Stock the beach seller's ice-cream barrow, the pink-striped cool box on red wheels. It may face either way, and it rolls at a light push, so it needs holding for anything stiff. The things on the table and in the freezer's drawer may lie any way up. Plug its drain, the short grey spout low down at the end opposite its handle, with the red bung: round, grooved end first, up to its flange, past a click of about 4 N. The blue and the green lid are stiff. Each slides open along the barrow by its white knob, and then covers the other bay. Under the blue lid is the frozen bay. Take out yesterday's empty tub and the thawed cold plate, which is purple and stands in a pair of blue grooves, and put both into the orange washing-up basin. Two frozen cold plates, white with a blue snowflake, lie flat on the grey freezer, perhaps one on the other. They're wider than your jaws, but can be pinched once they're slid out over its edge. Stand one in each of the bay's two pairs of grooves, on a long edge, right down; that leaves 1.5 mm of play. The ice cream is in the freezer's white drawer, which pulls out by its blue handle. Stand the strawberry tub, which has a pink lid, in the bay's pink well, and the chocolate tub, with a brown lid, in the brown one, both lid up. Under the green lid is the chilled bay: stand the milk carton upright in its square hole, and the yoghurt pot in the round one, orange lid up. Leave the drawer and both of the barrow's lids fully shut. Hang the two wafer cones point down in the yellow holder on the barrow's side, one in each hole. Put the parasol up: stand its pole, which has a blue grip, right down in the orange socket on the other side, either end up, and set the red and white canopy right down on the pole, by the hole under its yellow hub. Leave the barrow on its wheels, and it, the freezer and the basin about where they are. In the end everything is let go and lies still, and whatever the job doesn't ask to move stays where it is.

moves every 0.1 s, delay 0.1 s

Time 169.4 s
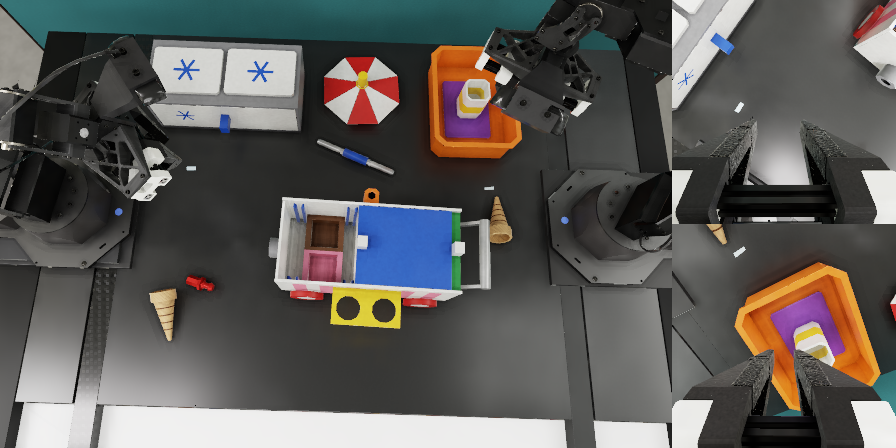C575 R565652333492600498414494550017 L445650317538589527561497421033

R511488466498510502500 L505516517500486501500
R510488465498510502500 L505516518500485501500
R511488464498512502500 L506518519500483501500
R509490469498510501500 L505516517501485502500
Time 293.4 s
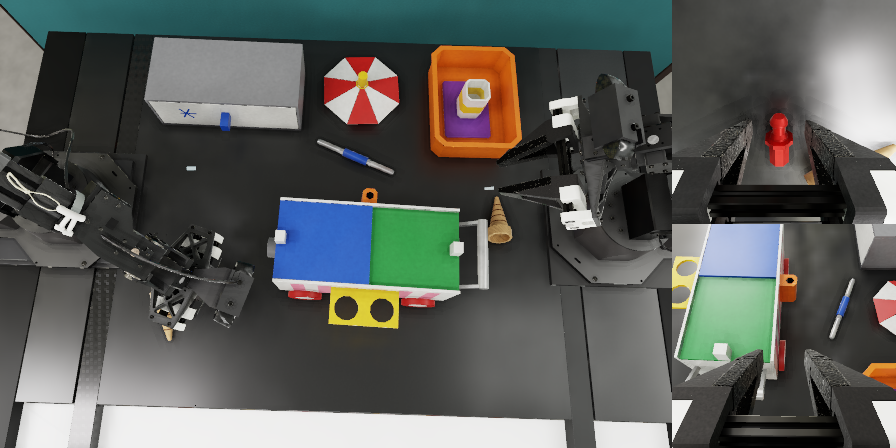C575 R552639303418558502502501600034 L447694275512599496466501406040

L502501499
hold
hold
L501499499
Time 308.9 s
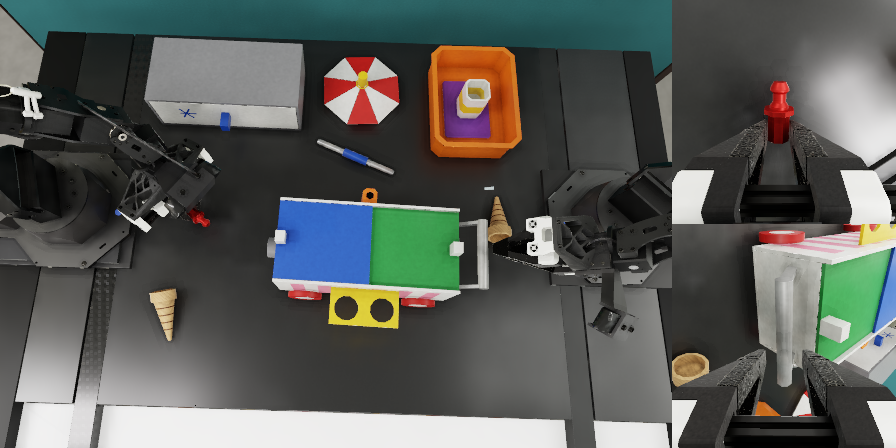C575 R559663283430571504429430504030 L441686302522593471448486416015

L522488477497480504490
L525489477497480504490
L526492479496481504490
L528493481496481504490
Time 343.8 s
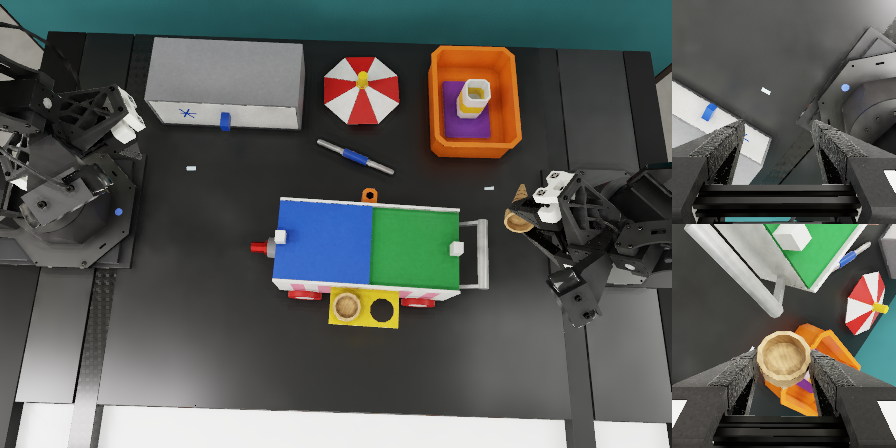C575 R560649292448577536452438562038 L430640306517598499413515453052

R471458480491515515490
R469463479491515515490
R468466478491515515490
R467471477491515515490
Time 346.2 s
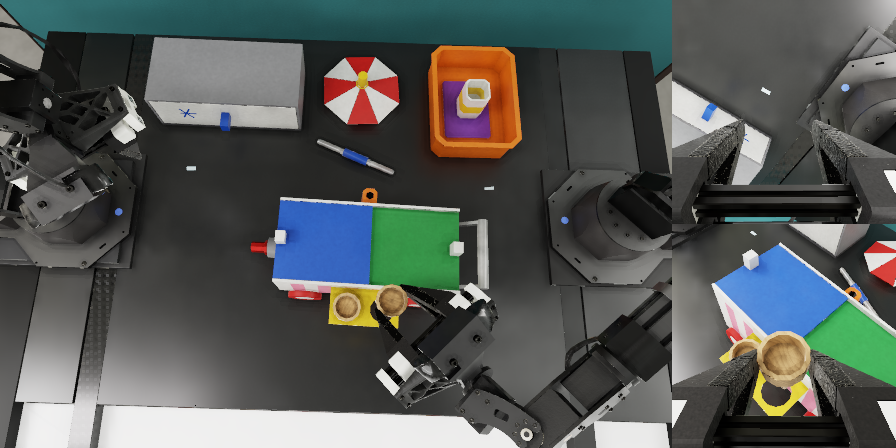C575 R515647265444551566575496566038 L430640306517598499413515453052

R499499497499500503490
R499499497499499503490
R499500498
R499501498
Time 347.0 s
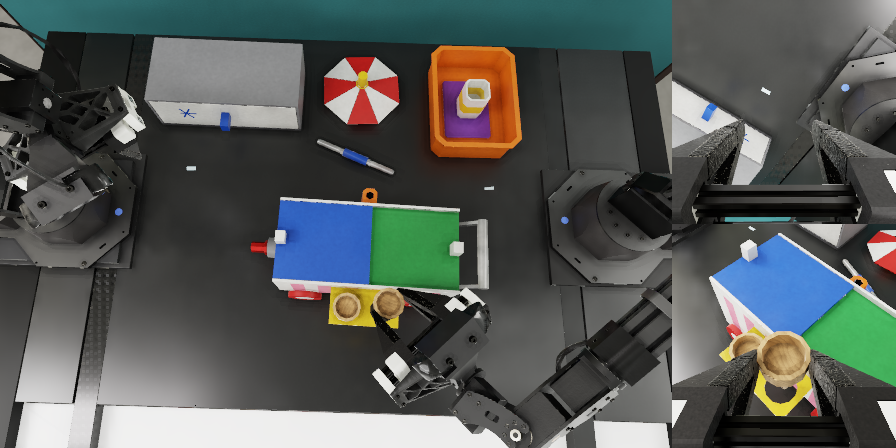C575 R515650265444551565575498566038 L430640306517598499413515453052

R499491498
R500492498
R500493498
R500493499
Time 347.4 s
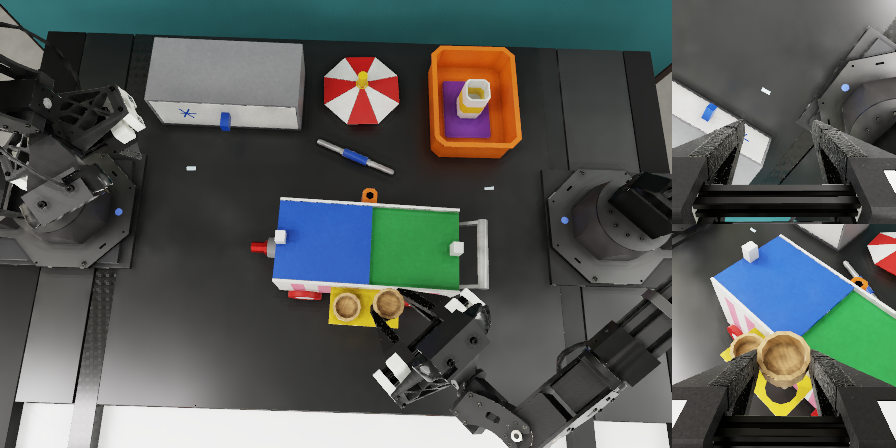C575 R515650264443550565575498567038 L430640306517598499413515453052

R500494500
R500494500
R500496500
R500497500
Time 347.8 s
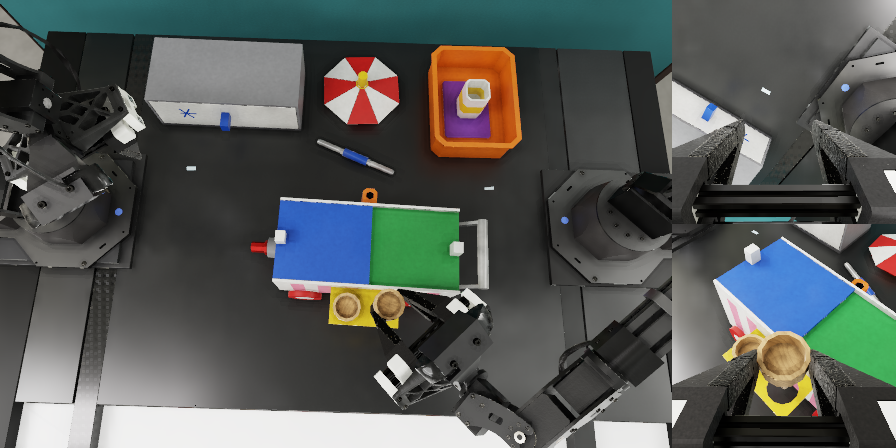C575 R515649264443550565574499567038 L430640306517598499413515453052

hold
hold
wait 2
R500514500
R500524500
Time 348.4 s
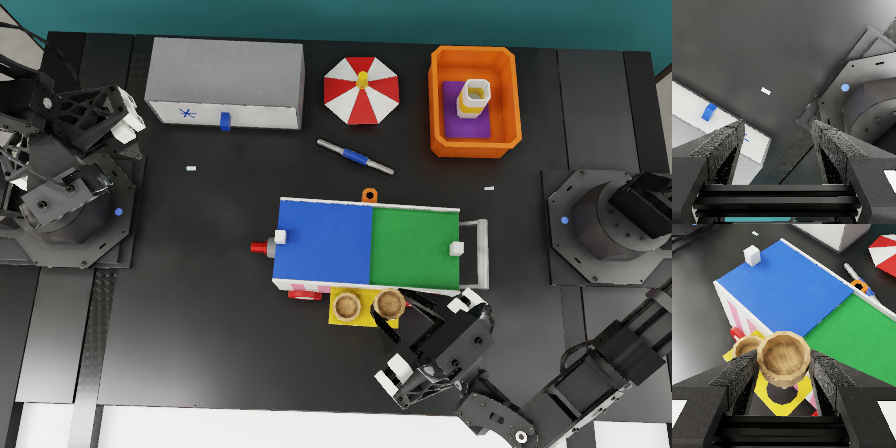C575 R515649264442550565575500566038 L430640306517598499413515453052

R501526500
R501528500
R501528500503500498490
R501528501503500498490
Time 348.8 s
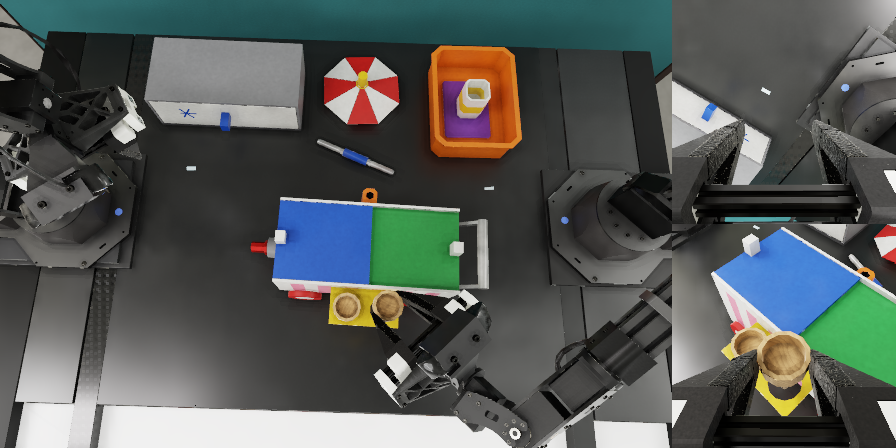C575 R515655264442550564575502566038 L430640306517598499413515453052

R501525501503500498490
R501522501
R500518501502500498490
R500517501
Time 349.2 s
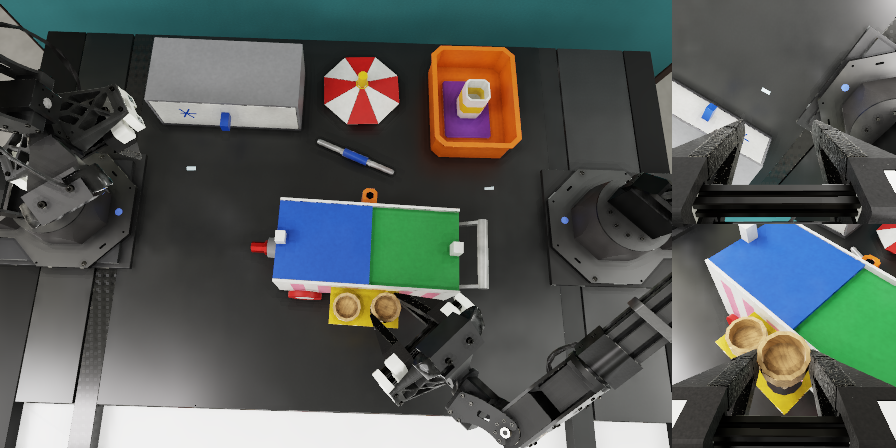C575 R515659264442549565575502566038 L430640306517598499413515453052

R501517501
R500518501
R500519501
R501516502
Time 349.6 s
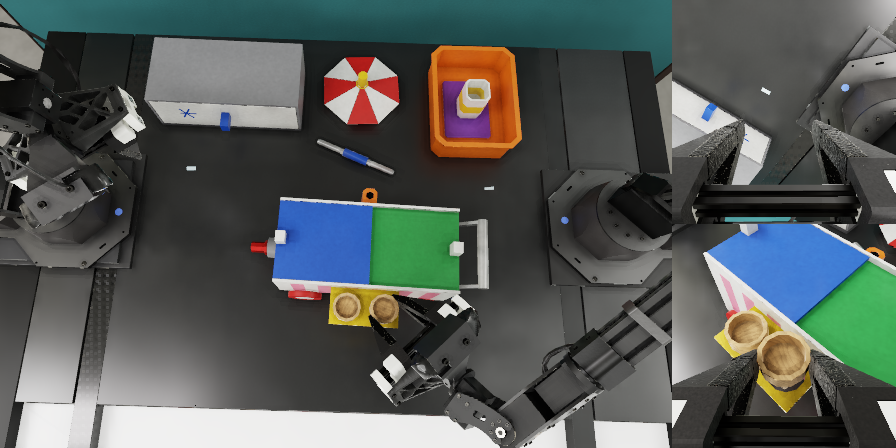C575 R515662263442549565575502566038 L430640306517598499413515453052

R501512502
R501511502
R502511502
R502510502
R502510502
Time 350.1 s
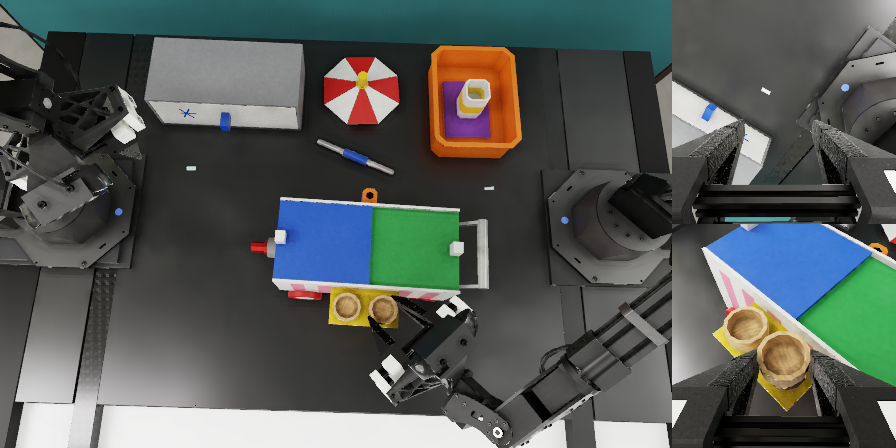C575 R515663264442549565575501566038 L430640306517598499413515453052

R501507502
R501504501
R500502501
hold
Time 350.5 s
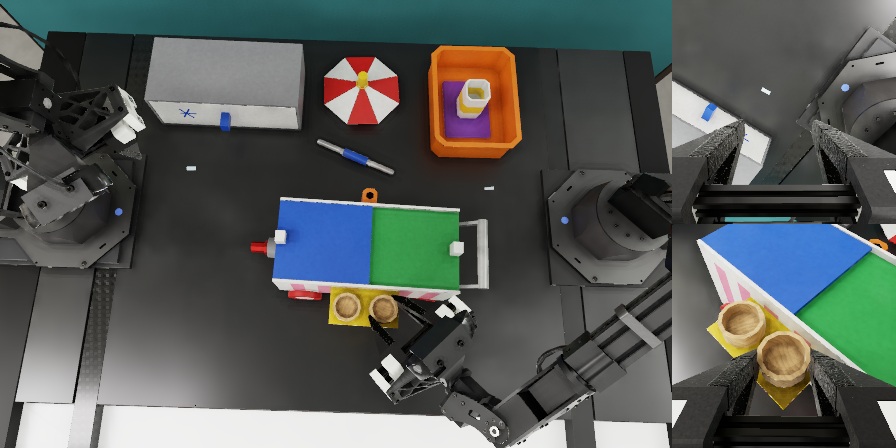C575 R515665264443549565575500566038 L430640306517598499413515453052

hold
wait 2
R500500500499500500514
R499500500500500500509
R500500501500500500507
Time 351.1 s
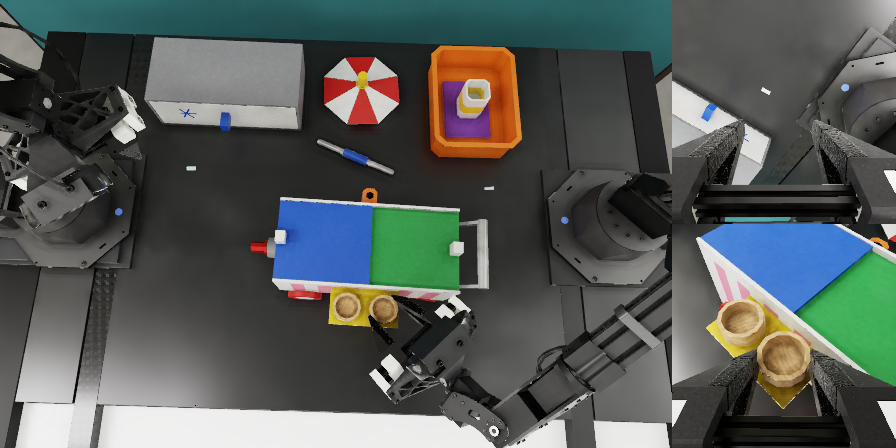C575 R515665264443549565575499566047 L430640306517598499413515453052

hold
hold
hold
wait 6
R499498498499500501500 L512504504500498501480
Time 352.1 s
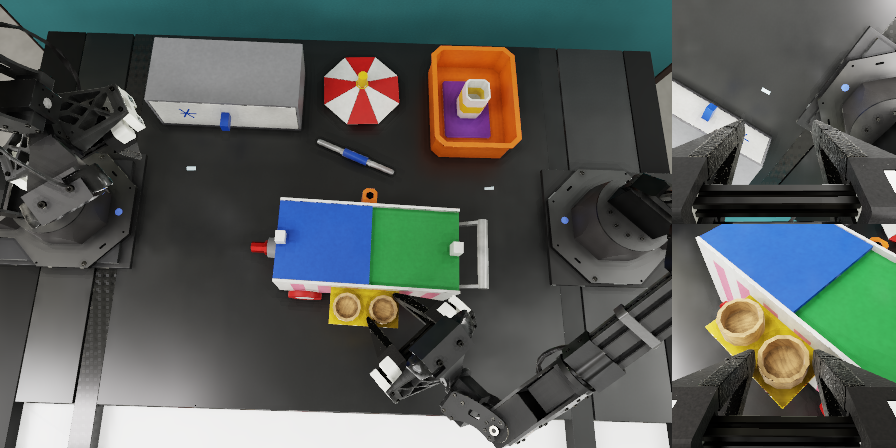C575 R515665264443549565575499566047 L431640306517599499413515453049

R497496497 L525508508500497501480
R503492492 L535511512500494501488
R508489488 L539509514500492500500
R512486484 L539508513499491500500
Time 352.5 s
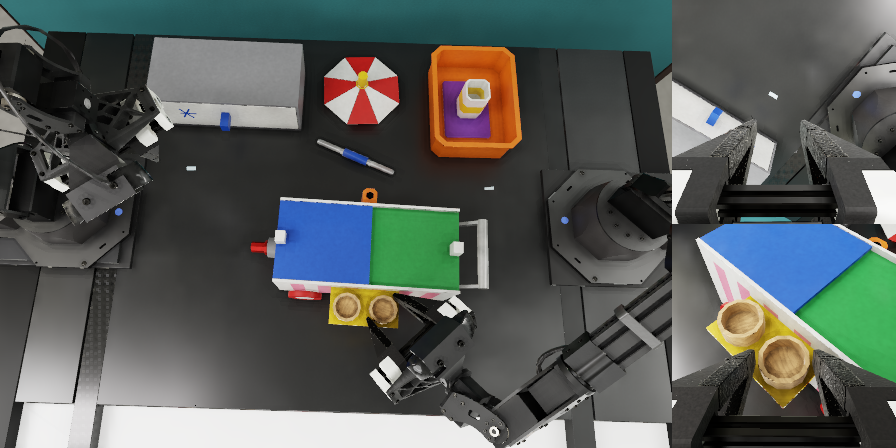C575 R517664262443549566575499566047 L441645310513599500416511447033

R514482483 L540508513499490501500
R515478487 L541508514499489500500
R515476489 L541508514499489500500
R510483492 L527503510500493499500
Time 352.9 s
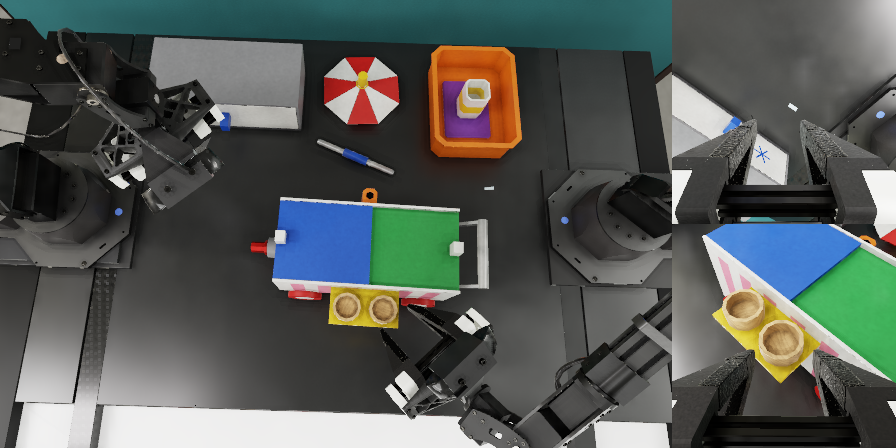C575 R521660259443549566575499566047 L454650313510600500422508438033

R509481500 L527503510500494499500
R511478508499499499500 L533504511500492499500
R514475513 L539507515500490500500
R514476516 L541508515500490500500
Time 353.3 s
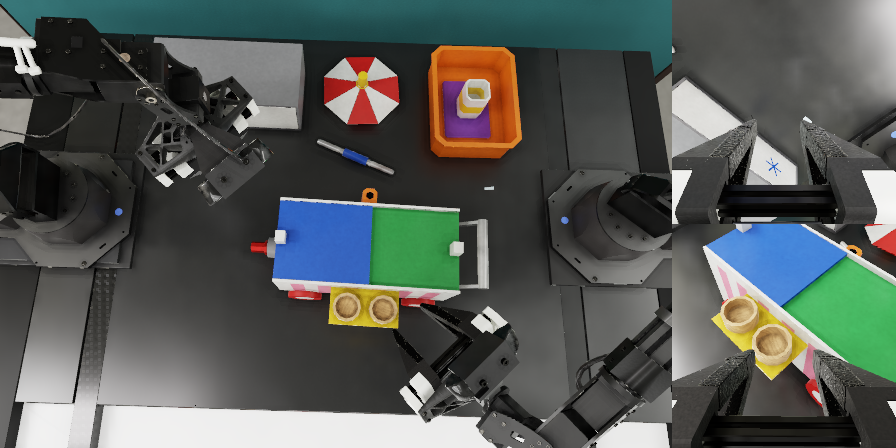C575 R525653261442550565575500566047 L464654316507600500428505431033

R512477519 L541508515500491499500
R511477521499500498500 L540508515500491499500
R509479521 L541507515500491499500
R508481523 L540507516500491499500
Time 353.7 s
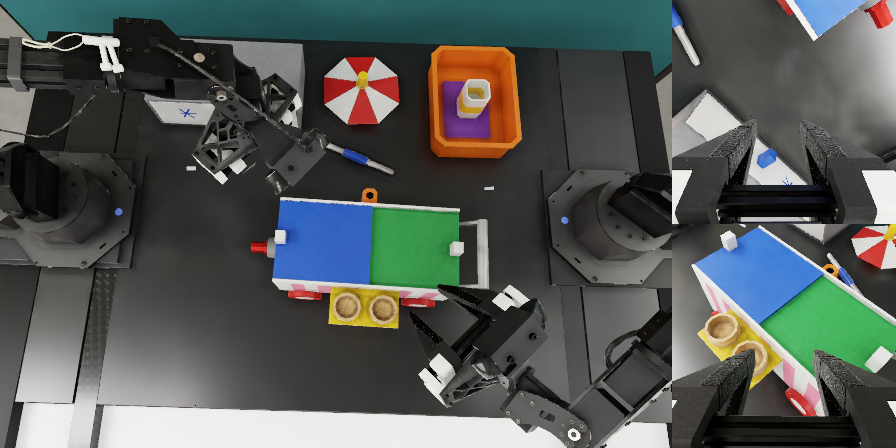C575 R528646266442551564574499567047 L476660320504600500434503425033

R507482524500500499500 L540506515500491499500
R506484522 L540506516500490499500
R505485521 L540507516500490499500
R504486520500499499500 L539507516500490499500
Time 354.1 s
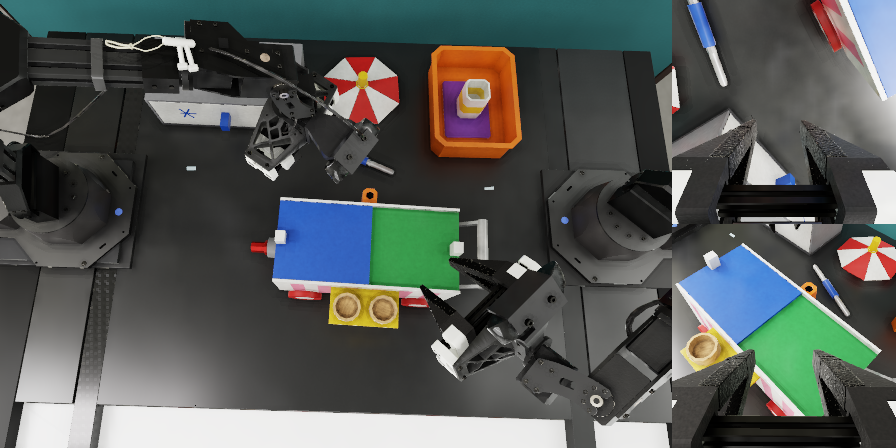C575 R531640275443552564574499567047 L491667324501600500444501417033

R503487519 L539507516500490499500
R502487518 L538507515500489500500
R502491514 L532503513500491499500
R501494510 L529503512501494498500
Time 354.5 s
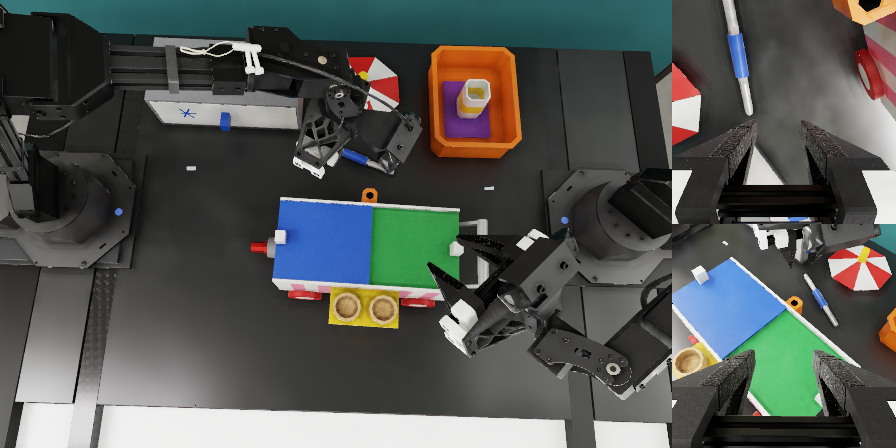C575 R532636280443552563574499567047 L502674328498600499454498411033

R501496508 L527504512501496497500
R500497506 L526503511501497497500
R500497506 L521500511501497497500
R499498504 L516494509501498496500
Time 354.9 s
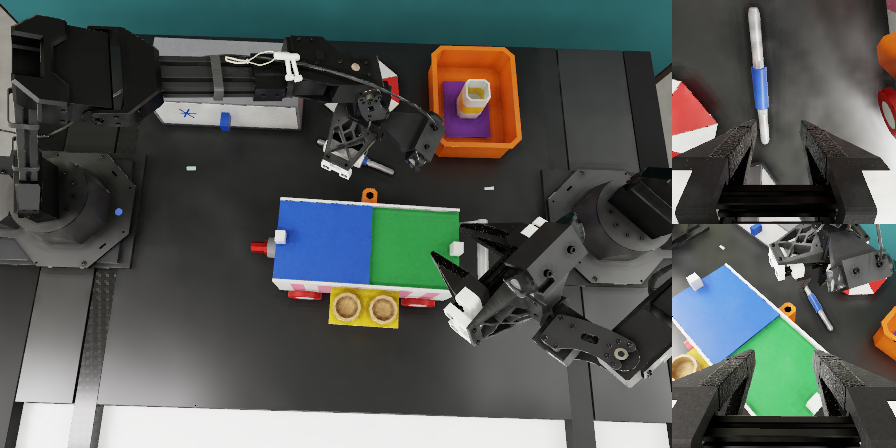C575 R533635282443552563574499568047 L508680330497600499456498410033

R499498504 L510493508501498496500
R499498503 L508493507501498496500
R499498503501500498500 L507494506501498496500
R499498503 L506493506501499496500
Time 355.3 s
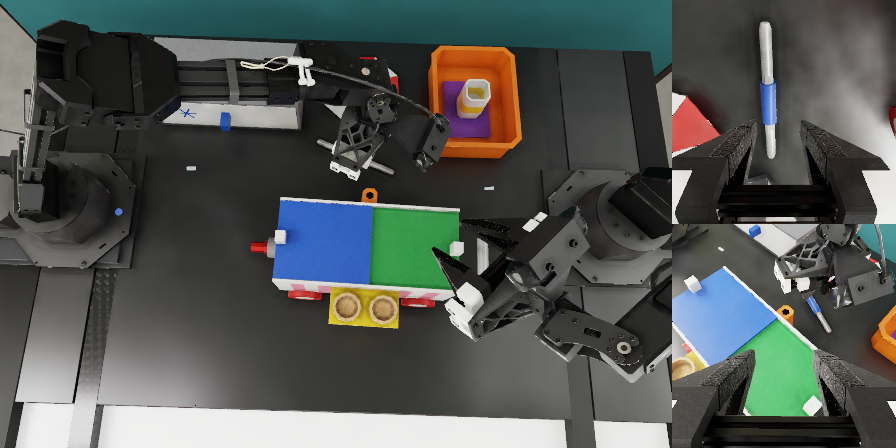C575 R533634283443552563574498568047 L510684330497600499457498410033

R499499503 L506492505501499496500
R499498502 L506493505501499496500
R499498502 L505491505501499496500
R500498502 L504488505501499496500
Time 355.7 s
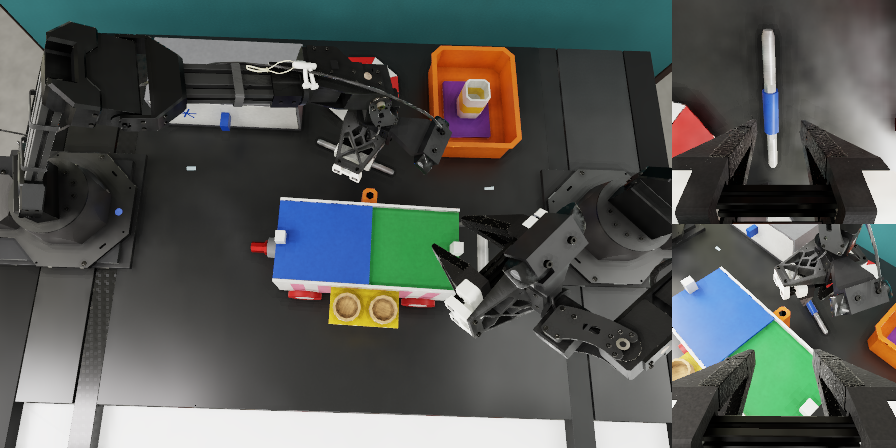C575 R533634284443553564574498568047 L511686331497600499457498410033

R500498503 L503486505501499497500
R500498502 L503486505501499497500
R499500502 L503486505501499497500
L503485505501499497500
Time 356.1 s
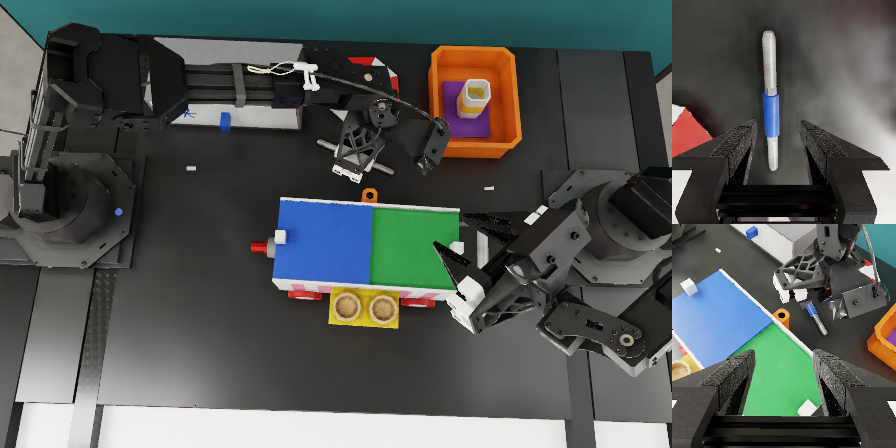C575 R533633284443553563574498567047 L511686331497600499458498409033

L504485504501499496500
L503486503501499497500
L503487501
L502491501
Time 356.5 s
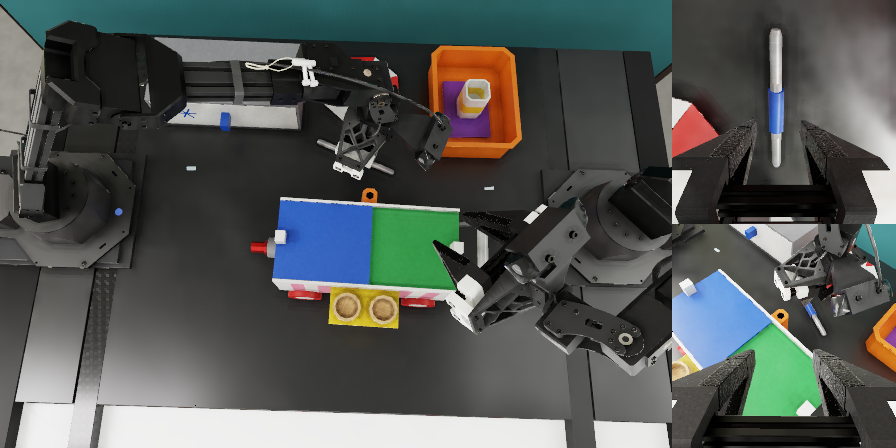C575 R533633285444553564574497567047 L511684332499600500459499409033

L501495500
L500498500
hold
hold
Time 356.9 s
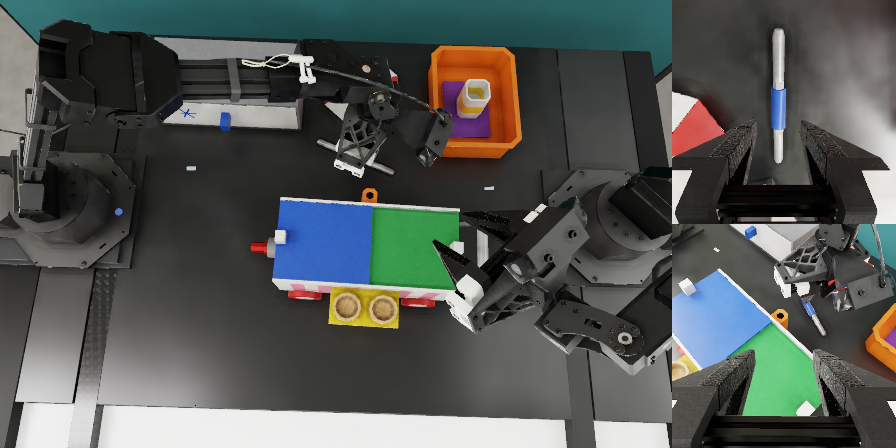C575 R533634285444553564574497567047 L512683332500600500459500409033

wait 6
L500510500
L500519500
L499520500
L497523499
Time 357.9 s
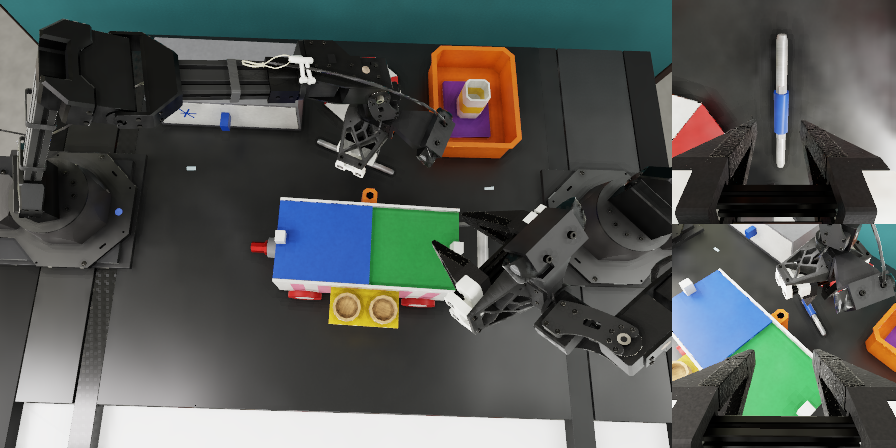C575 R533634285444553564574497567047 L513684332503600501459502409033

L496525499
L495527499499500503500
L496525499499500503500
L495524499499500504500
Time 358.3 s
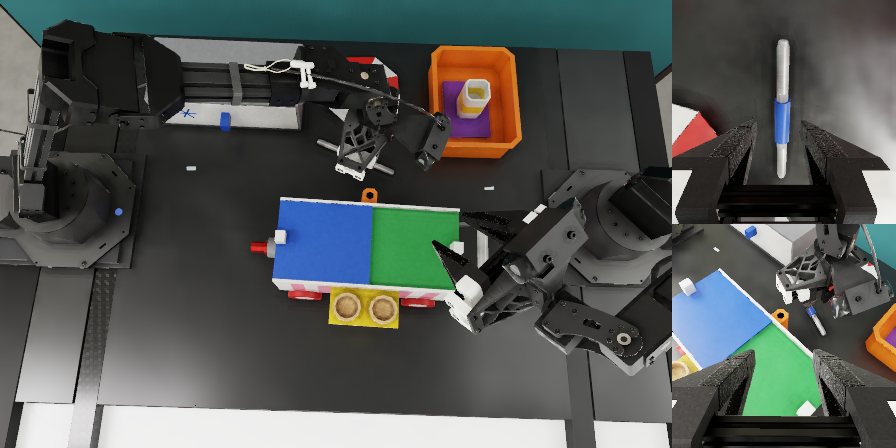C575 R533634285444553564574497567047 L513688332503600501459502409033

L495521500499500504500
L495521500499500504500
L495522499499500503500
L495522500499500503500
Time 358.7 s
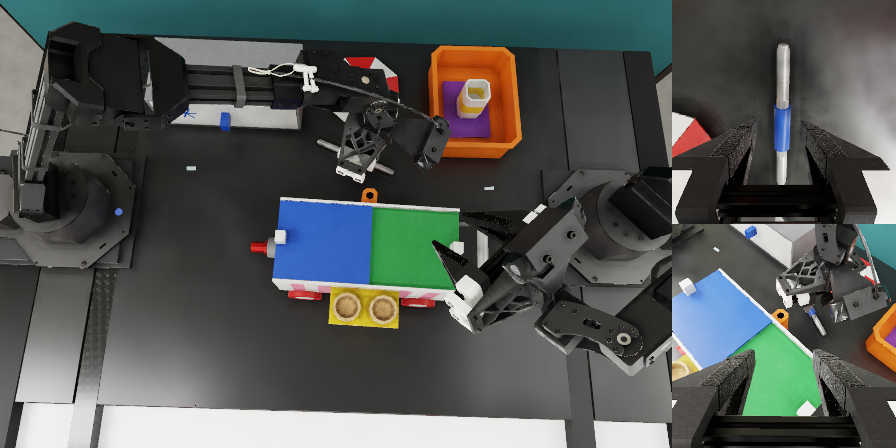C575 R533634285444553564574497567047 L513690332503600501459502409033

L495521499499500503500
L495517499499500503500
L494515499499500504500
L494514499499500504500
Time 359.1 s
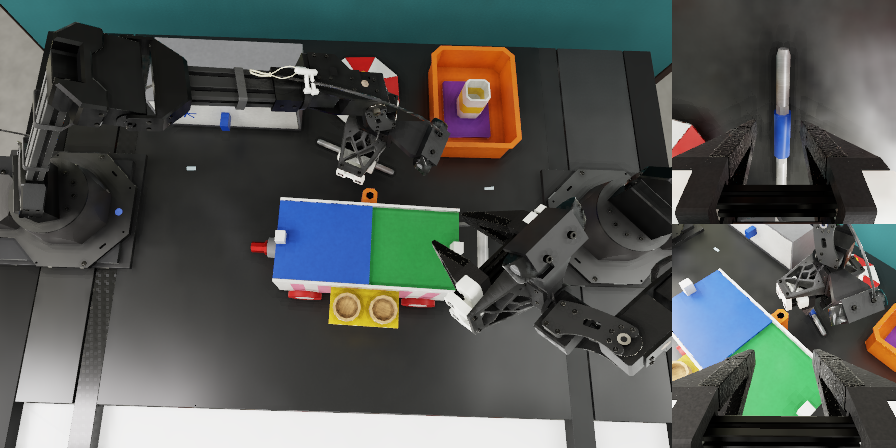C575 R533634285444553564574497567047 L513691332503600500459502409033

L495514499499500504500
L495514499499500503500
L496510499
L498506500
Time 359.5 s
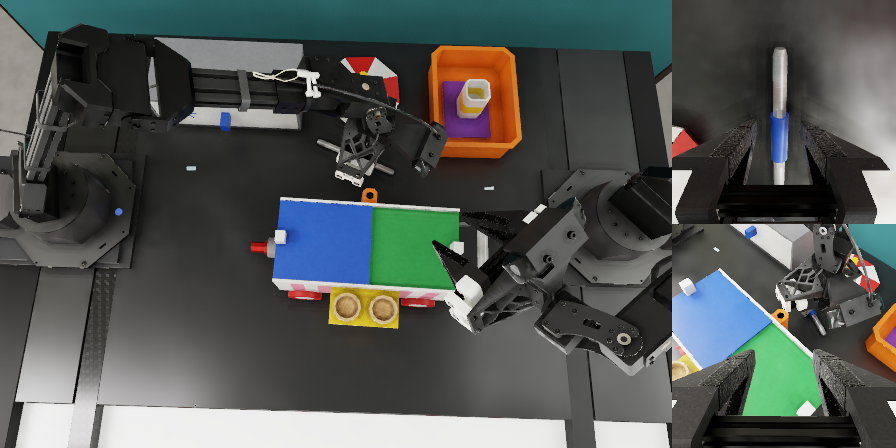C575 R533634285444553564574497567047 L512694332501600500459500409033

L499504501
hold
hold
hold
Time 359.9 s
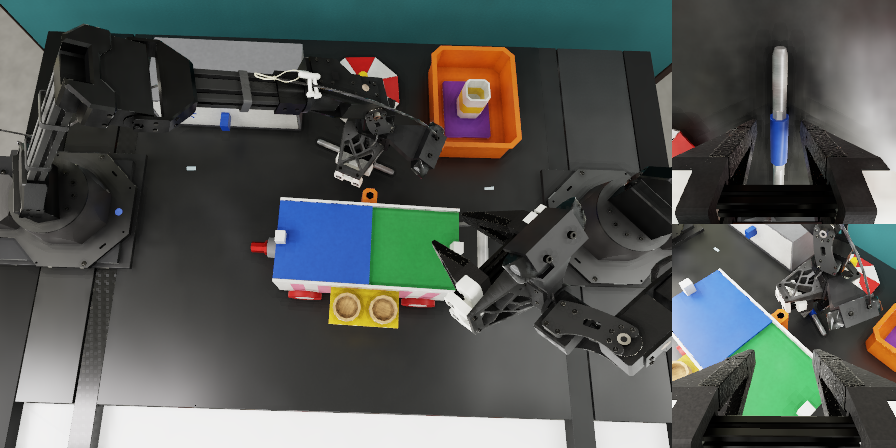C575 R533634285444553564574497567047 L512695332500600500459500409033

hold
L500500500501501500467
L500500500501500500467
L500500499500501500481
L500500498500500500488
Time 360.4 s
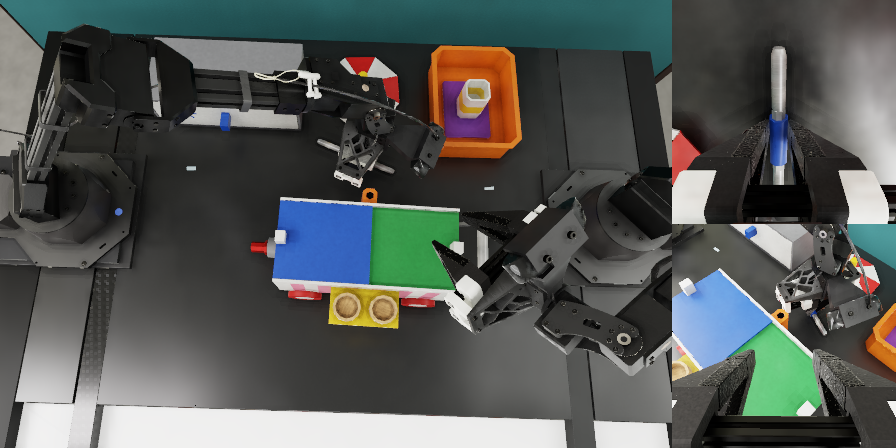C575 R533634285444553564574497567047 L512695332500600500459500409013

L500500499500500501488
L500500500500500500488
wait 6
L500491499499501499490
L500482499498502498490
L500475498493505494490
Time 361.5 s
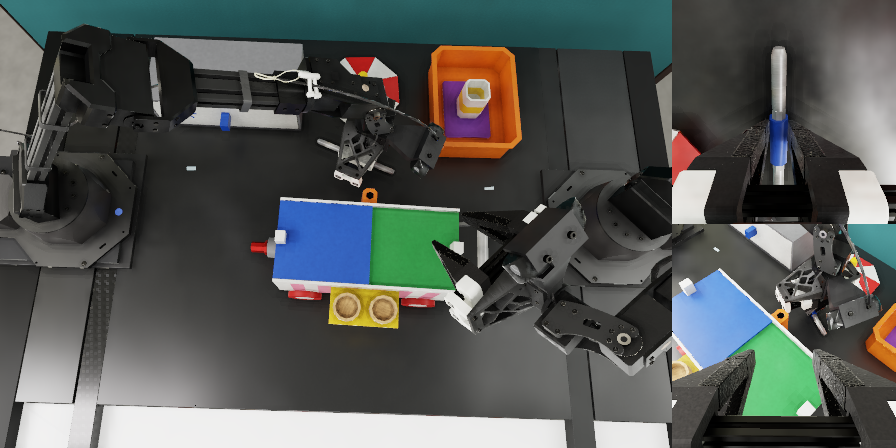C575 R533634285444553564574497567047 L511694331500600497457498410013

L502470498489506490490
L503463498486507486490
L502460497485507485490
L502457493484508485490
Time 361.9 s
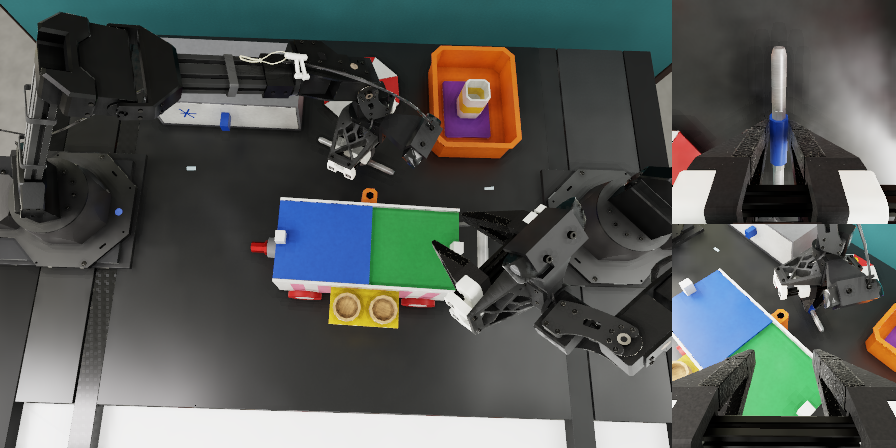C575 R533634285444553564574497567047 L512686329512597480447489416013

L502455490483508485490
L502453487483508485490
L502451486483508485490
L502449485483508485490
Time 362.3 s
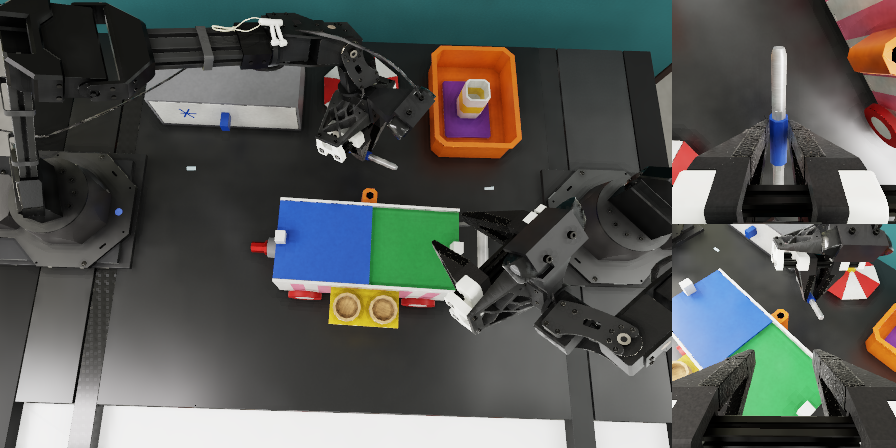C575 R533634285444553564574497567047 L513675326522590462437483424013

L501449484483509485490
L501448483483509485490
L501448482483509485490
L501448481483509484490
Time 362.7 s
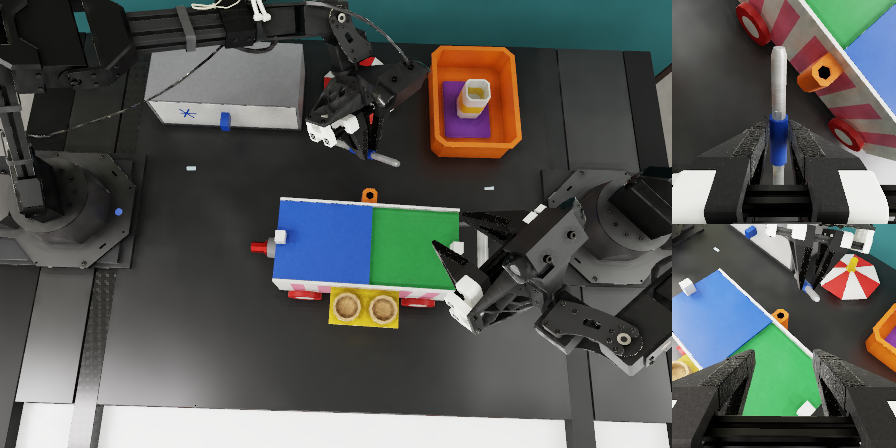C575 R533634285444553564574497567047 L513661319529574440426478437013

L502447482483509483490
L502448483483509483490
L502448484483509483490
L502451485483509483490
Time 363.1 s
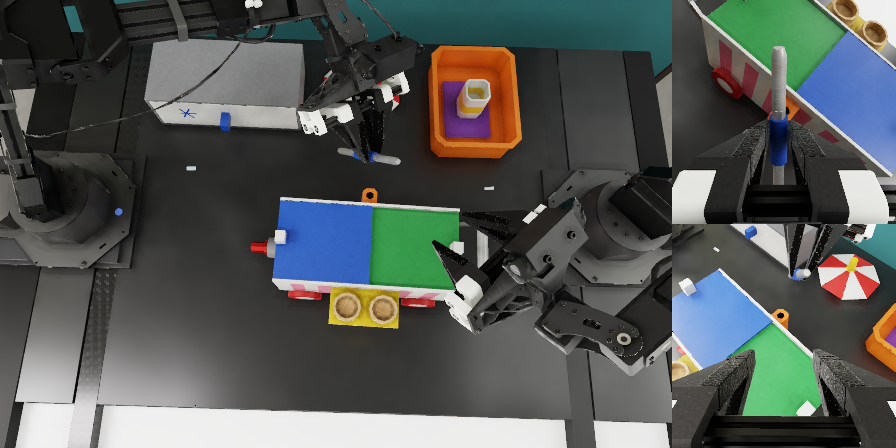C575 R533634285444553564574497567047 L513650313532557425417478448013

L501454485483510483490
L501460486483510484490
L501467487483510485490
L501476490482509485490
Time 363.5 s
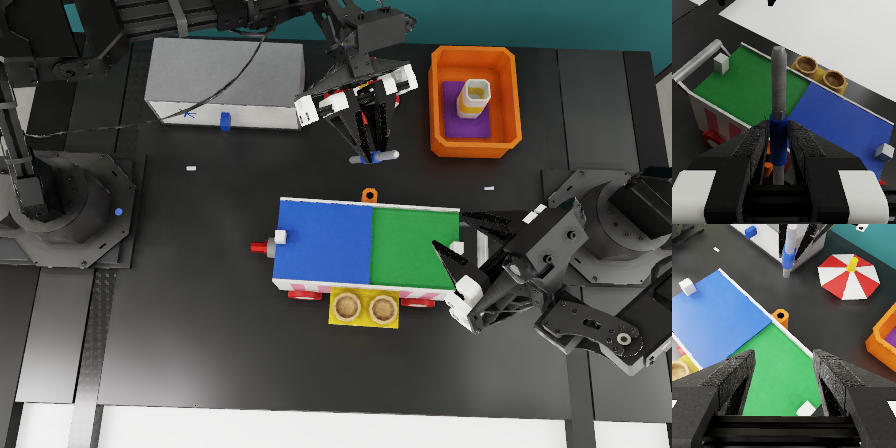C575 R533634285444553564574497567047 L513637307530533411408486464013

L502481492482509485490
L501487494483509486490
L501491496483509487490
L501494498486508488490
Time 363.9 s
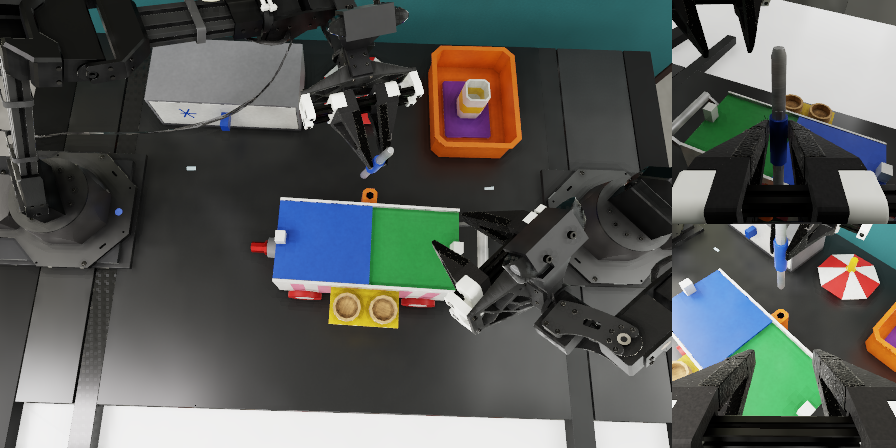C575 R533634285444553564574497567047 L514635304524512404403494476013

L500497499488506490490
L500504499492504492490
L501509500495503495490
L501511500497502497490
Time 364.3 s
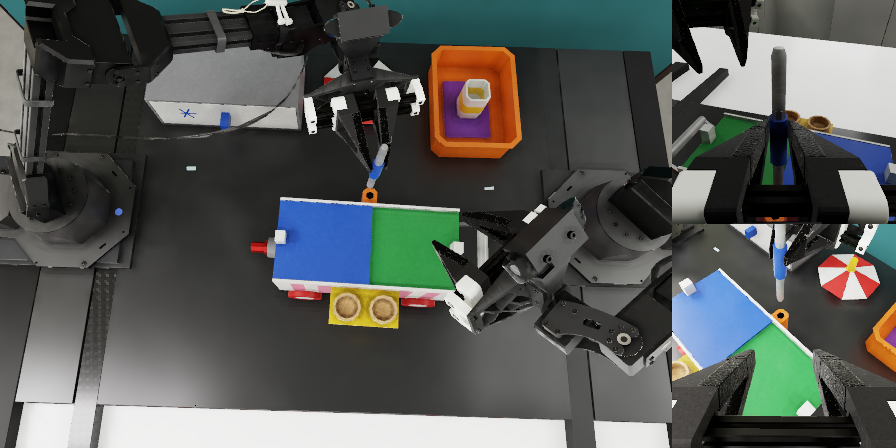C575 R533634285444553564574497567047 L514637304520503402402498480013

L500509500497501498490
L500507500498501498490
L500506500
L499506499
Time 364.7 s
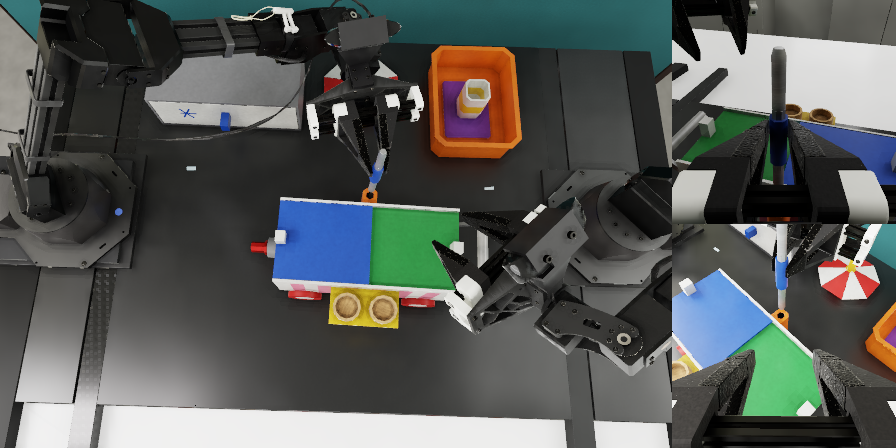C575 R533634285444553564574497567047 L514641304520502402402499480013

L499507499
L499507499
L499507499
L499503499
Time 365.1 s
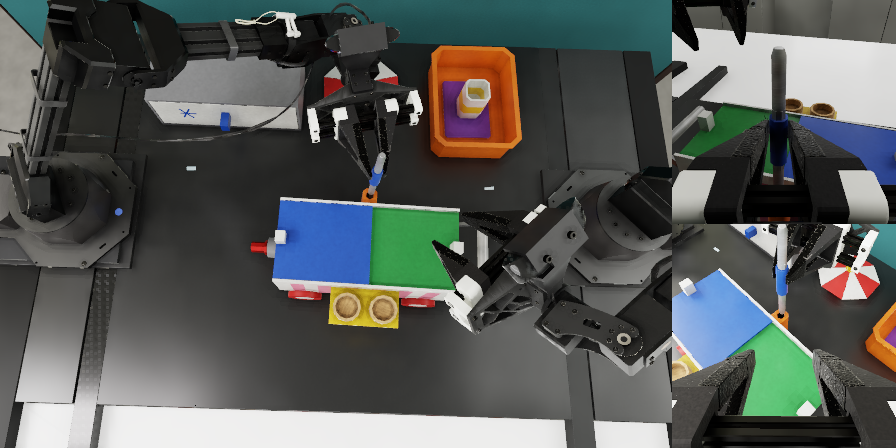C575 R533634285444553564574497567047 L514644304520502402402499480013

hold
hold
hold
hold
hold
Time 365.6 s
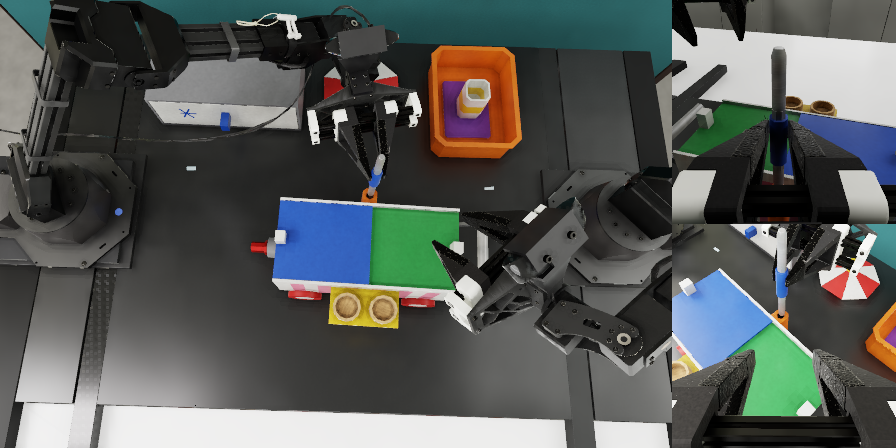C575 R533634285444553564574497567047 L514644304519501402402500481013

hold
hold
hold
hold
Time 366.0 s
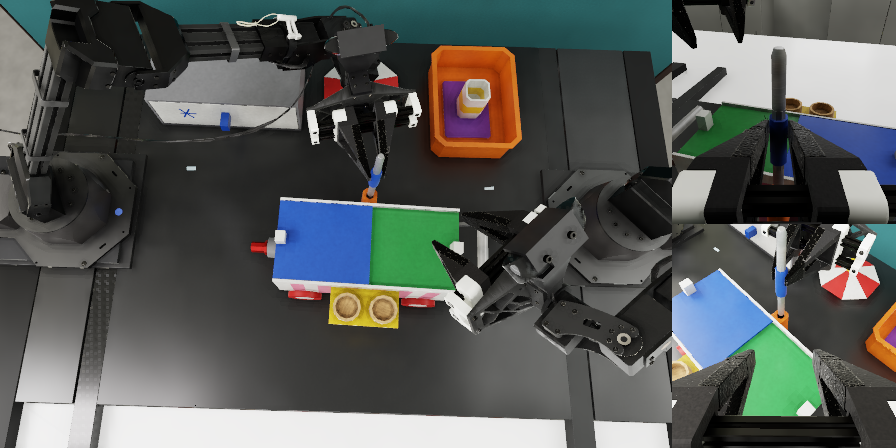C575 R533634285444553564574497567047 L514644304519500402402500481013

L500499500
L499498499
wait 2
L500497499
L500497499
L500497499
L500497499
L500497499
L500498499
L500498499
L500498500
L500498500
L500498500
L500498500
L500499500
L501501501
L501504501
L500506501
L501510501
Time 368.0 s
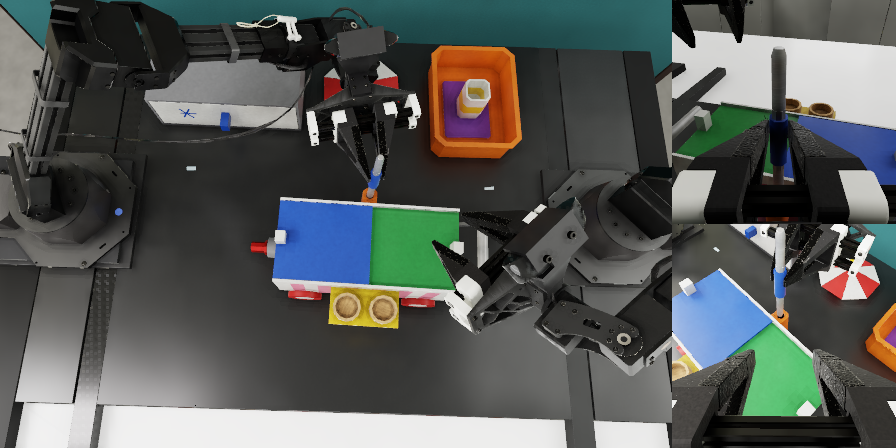C575 R533634285444553564574497567047 L514644304519500402402500481013

L501515501
L500519501
L500522501
L500523501
